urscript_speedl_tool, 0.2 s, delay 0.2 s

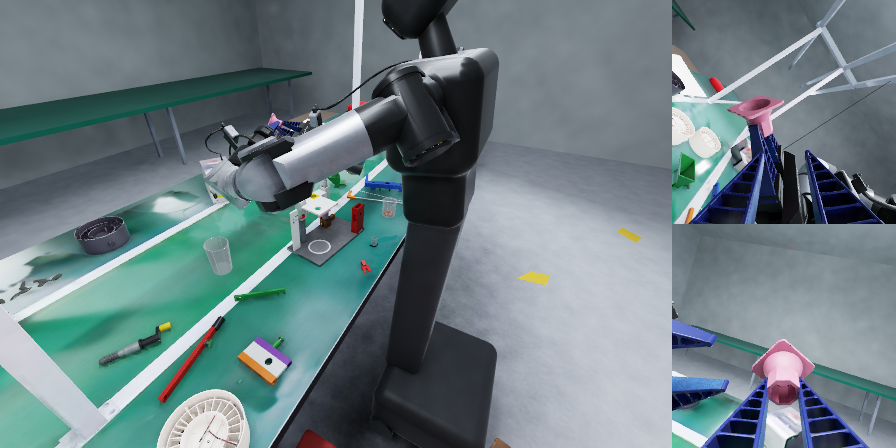R -191 286 1016, -91 -37 17, 29 -30 91, 27. L -191 279 955, 27 -30 92, 39 -84 -39, 40. Camera 644, 0 56 83, 100 0 0

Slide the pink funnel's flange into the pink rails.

speedl(in_tool([0.029, -0.020, -0.004, 0.03, 0.12, 0.01]), a=5) # right
rq_move(255) # right
speedl(in_tool([0.000, 0.000, 0.000, 0.00, 0.00, 0.00]), a=5) # left
rq_move(160) # left
